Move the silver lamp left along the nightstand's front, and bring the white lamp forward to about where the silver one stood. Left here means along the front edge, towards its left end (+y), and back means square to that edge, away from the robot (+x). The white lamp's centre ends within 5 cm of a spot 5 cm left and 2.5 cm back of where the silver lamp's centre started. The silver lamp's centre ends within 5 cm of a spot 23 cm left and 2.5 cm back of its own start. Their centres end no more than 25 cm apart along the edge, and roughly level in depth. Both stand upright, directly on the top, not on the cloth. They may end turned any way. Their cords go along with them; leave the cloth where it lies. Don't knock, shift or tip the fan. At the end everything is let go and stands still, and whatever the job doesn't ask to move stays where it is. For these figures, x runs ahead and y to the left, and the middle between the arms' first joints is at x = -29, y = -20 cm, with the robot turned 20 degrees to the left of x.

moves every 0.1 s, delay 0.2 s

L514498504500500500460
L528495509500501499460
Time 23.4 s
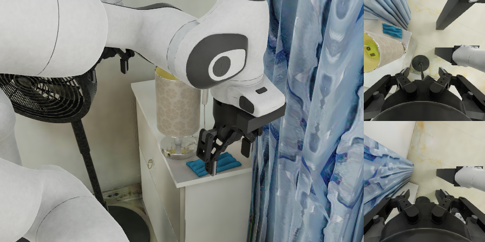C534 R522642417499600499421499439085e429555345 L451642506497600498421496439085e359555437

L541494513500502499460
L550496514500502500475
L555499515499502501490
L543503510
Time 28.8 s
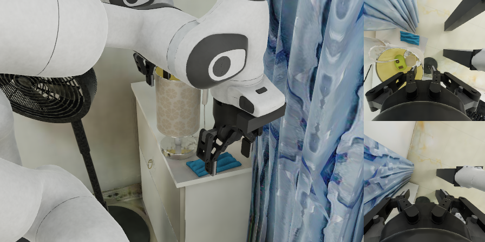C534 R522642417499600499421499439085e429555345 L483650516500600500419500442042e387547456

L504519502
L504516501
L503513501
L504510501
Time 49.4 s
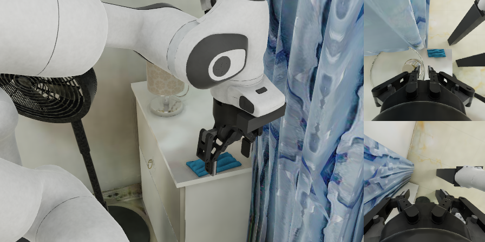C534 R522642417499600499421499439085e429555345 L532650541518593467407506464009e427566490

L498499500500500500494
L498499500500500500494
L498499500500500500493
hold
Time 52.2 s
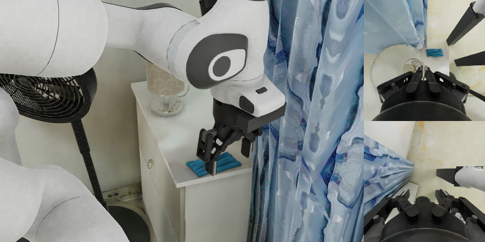C534 R522642417499600499421499439085e429555345 L528643543518592466407505465007e424564490

L501501502
L501500502
L501500502
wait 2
L492500494500497501493
L484500487500494501493
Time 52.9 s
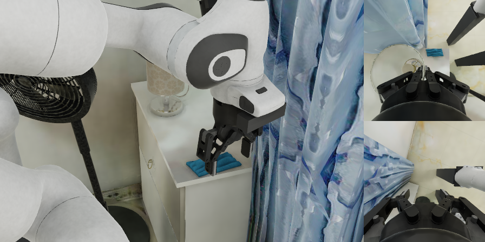C534 R522642417499600499421499439085e429555345 L528644543518592466407506464007e424564490

L472500478500489501493
L462497468500484500493
L463494468500486500493
L458491463499483499493
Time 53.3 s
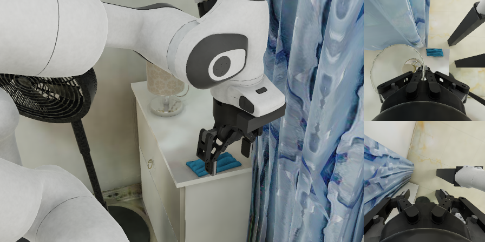C534 R522642417499600499421499439085e429555345 L526645543519593468409505458007e422562488

L456491461499479498493
L465492468499482497493
L460494469499482497493
L457494470498482497493
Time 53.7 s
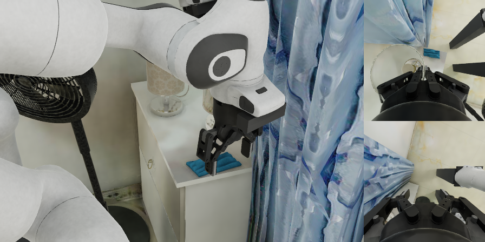C534 R522642417499600499421499439085e429555345 L516645536523594473417504444007e413555479

L460495474498483497493
L455495477498487497493
L454494480498491497493
L456493483498494497493
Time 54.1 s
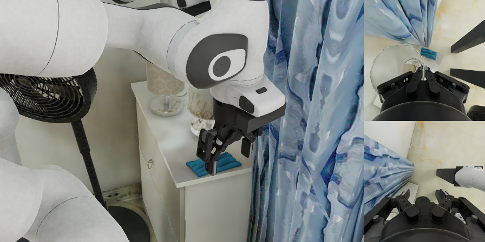C534 R522642417499600499421499439085e429555345 L505645529527594478428504431007e401550469

L466493487499496496493
L473497489499497496493
L479501490499498496493
L482505491499499496493
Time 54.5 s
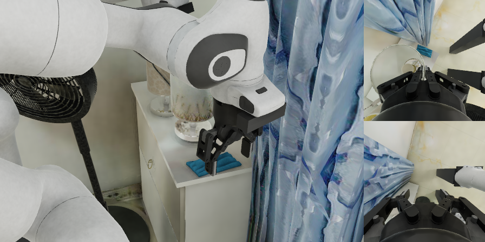C534 R522642417499600499421499439085e429555345 L494645527527594479431504428007e394548464

L484505492498500496493
L486503493498500496493
L489502494499500495493
L493501495499500495493
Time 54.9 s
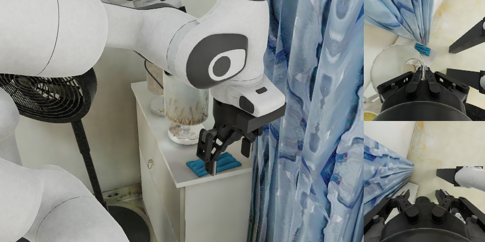C534 R522642417499600499421499439085e429555345 L490648525527594479432503427007e392548462

L494502495499500495493
L494504495499500496493
L494504495499500496493
L494504494499500497493
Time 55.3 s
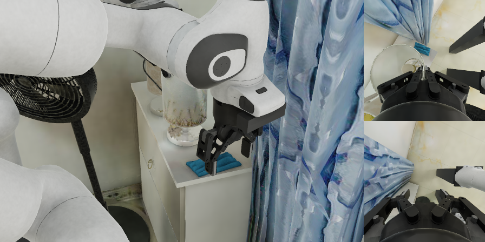C534 R522642417499600499421499439085e429555345 L490649526528594479432504427007e391548462

L494504494498500497493
L494503494498500497493
L494503494498500497493
L494503494498501497493
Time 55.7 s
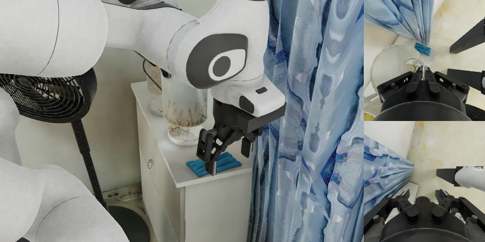C534 R522642417499600499421499439085e429555345 L490649526529594479432505427007e391548461

L495503494
L496502495
L498501495
L499501496
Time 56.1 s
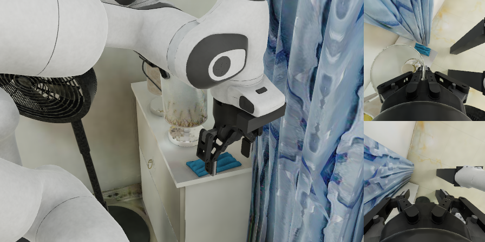C534 R522642417499600499421499439085e429555345 L489650525531593478432506427007e390547461

L500501497
L501501498
L501501498
L501501498
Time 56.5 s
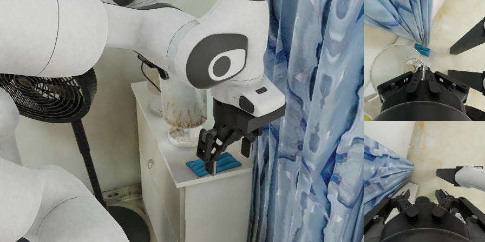C534 R522642417499600499421499439085e429555345 L488650524531592478432506427007e390547460

L501501498
L501501498
L501501498
L501501498
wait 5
L500501500500499501540
L500501500500499501540
L500500500500499501540
L501499503500499500540
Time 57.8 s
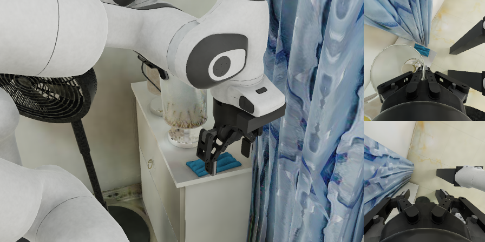C534 R522642417499600499421499439085e429555345 L488650524531592478431505427013e390547460

L501488504501499500540
L500476504501499500540
L498458504501499500528
L496442504501498500516
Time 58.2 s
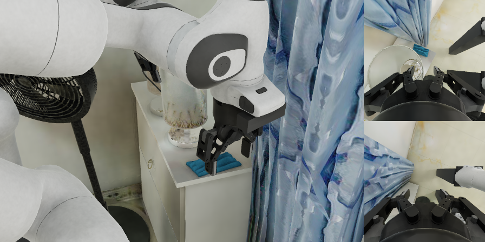C534 R522642417499600499421499439085e429555345 L488650523530592477431505428063e389547460

L491439505
L486443507503498501500
L485463509504498502500
L487480510504499503500
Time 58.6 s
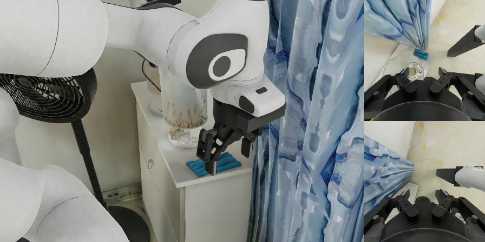C534 R522642417499600499421499439085e429555345 L489634521533591474431504428085e385547457

L489494511503499503500
L491499512503499504500
L492500512503499504500
L492500512503498504500
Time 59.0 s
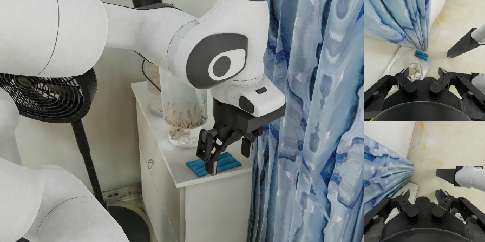C534 R522642417499600499421499439085e429555345 L488629520533591475431505428085e383548454

L494499510502498503500
L497498508
L499498505
L501499502
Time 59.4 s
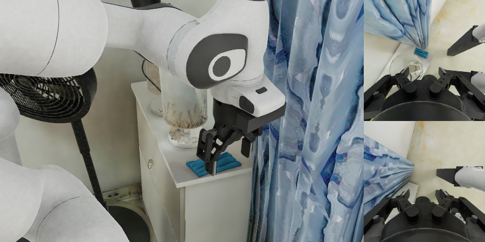C534 R522642417499600499421499439085e429555345 L486629523531592478432505427085e383548454

hold
L501501500
L501502500
L502502500
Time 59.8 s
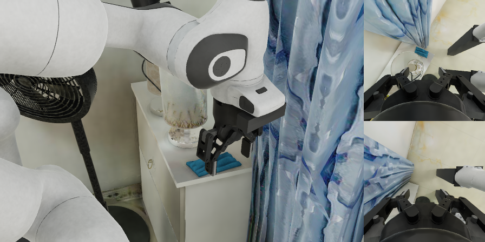C534 R522642417499600499421499439085e429555345 L486629523531593478432505427085e383547454

L502502500
hold
hold
hold
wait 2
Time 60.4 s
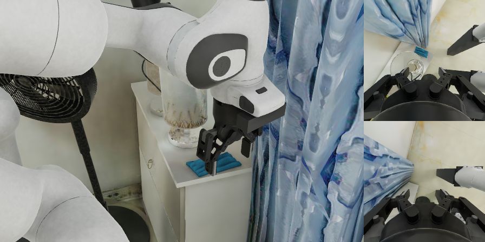C534 R522642417499600499421499439085e429555345 L486629524530593478432504427085e383547454

hold
hold
hold
hold
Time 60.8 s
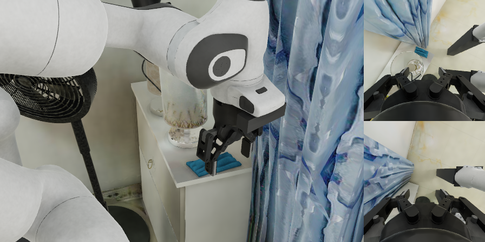C534 R522642417499600499421499439085e429555345 L486629524530593478432505427085e383547455

hold
hold
hold
hold
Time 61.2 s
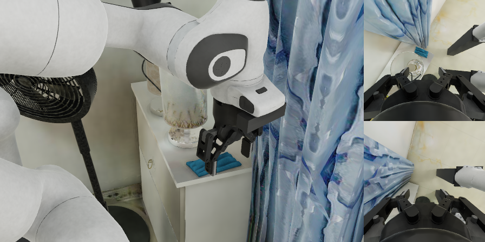C534 R522642417499600499421499439085e429555345 L486629524530593478432505427085e383547455

hold
hold
hold
hold
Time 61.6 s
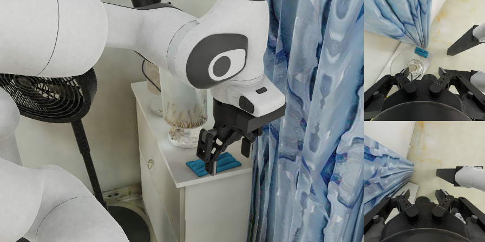C534 R522642417499600499421499439085e429555345 L486629523530593478432505427085e383547455

done
